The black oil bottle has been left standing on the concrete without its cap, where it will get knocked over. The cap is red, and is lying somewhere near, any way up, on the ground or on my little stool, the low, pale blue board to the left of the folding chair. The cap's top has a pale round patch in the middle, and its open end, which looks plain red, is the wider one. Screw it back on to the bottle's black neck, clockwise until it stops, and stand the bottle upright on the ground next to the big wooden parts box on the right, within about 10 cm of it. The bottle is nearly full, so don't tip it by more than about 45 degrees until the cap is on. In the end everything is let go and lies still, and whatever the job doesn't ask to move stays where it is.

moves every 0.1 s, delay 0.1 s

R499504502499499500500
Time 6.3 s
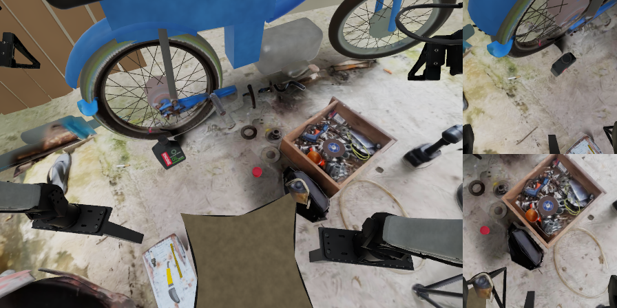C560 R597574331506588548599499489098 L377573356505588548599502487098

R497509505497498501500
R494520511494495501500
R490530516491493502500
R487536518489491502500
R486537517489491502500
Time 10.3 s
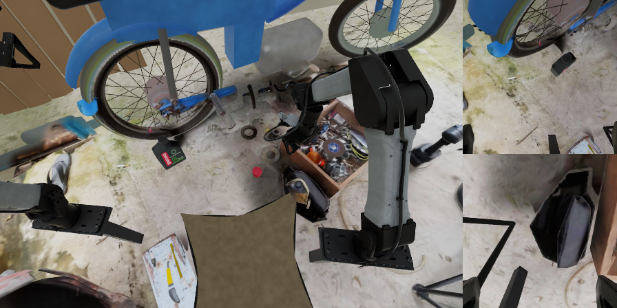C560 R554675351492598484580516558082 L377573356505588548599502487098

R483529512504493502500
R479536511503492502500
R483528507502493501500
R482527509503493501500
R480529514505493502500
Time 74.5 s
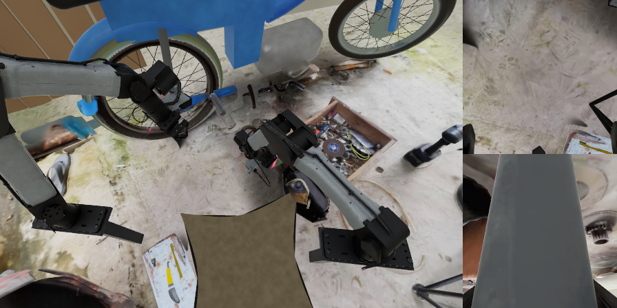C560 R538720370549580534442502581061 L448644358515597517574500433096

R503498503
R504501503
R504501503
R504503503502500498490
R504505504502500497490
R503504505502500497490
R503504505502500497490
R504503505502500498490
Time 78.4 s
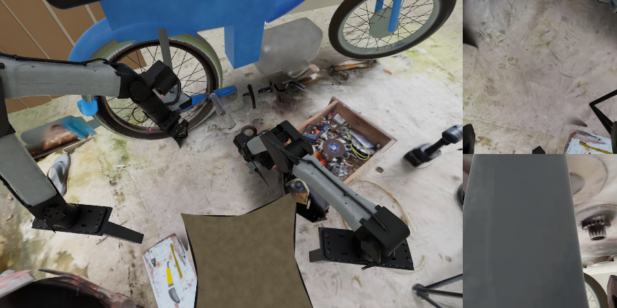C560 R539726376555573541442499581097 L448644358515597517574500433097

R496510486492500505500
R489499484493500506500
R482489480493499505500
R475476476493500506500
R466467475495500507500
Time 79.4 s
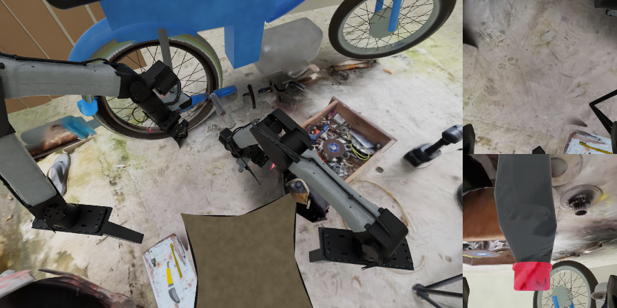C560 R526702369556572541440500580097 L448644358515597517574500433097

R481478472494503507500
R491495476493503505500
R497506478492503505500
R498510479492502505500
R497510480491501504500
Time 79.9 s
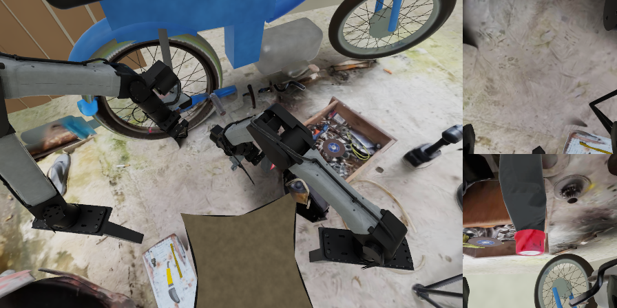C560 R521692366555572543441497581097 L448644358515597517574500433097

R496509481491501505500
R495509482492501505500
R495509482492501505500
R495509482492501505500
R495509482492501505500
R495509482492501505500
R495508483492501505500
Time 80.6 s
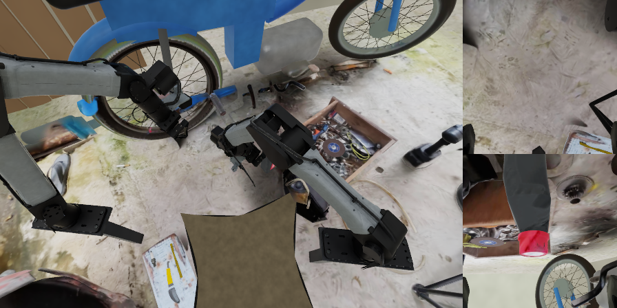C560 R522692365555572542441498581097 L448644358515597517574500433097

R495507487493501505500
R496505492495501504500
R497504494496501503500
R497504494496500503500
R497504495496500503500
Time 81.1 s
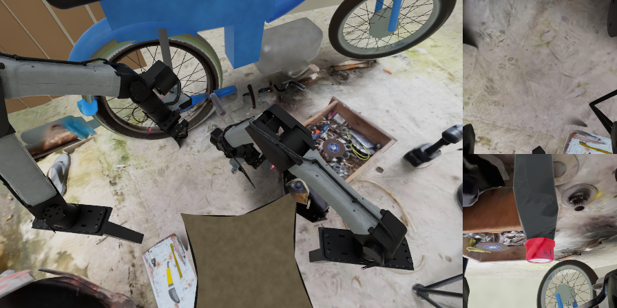C560 R521693362554574539442500581097 L448644358515597517574500433097

R497504495496500503500
R496503495496500503500
R497503495496500503500
R497503495497500503500
R497503496497500503500
R496504496497500503500
R496504496497500503500
R496504496497500503500
R496504496497500503500
R496504496497500503500
R496504496497500503500
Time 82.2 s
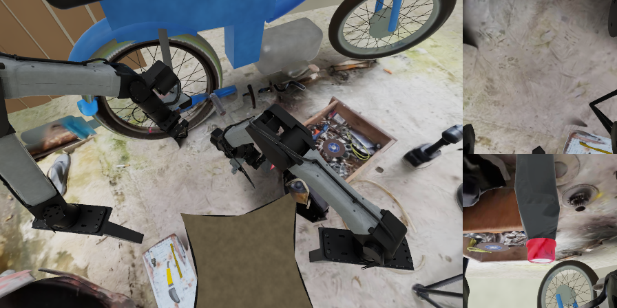C560 R521693362554575539442500581097 L448644358515597517574500433097

R496503497497500503500
R497502498498500502500
R498501499
hold
hold
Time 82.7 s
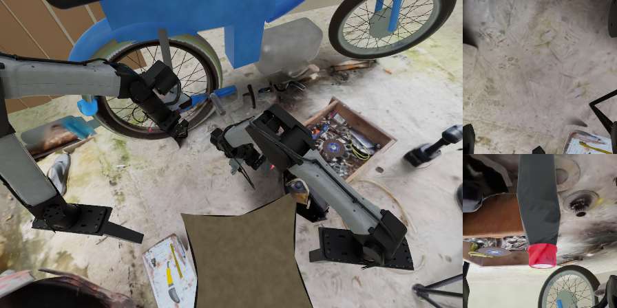C560 R521694361553577537442501581097 L448644358515597517574500433097

hold
hold
hold
hold
hold
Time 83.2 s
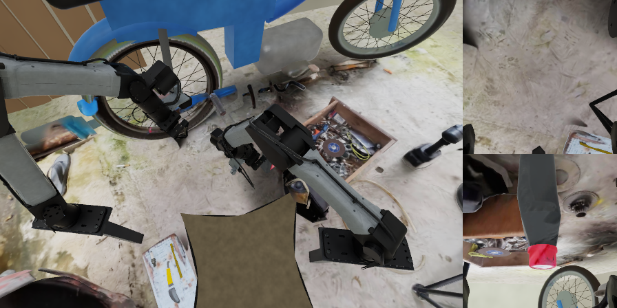C560 R520694361553577537442501581097 L448644358515597517574500433097

done
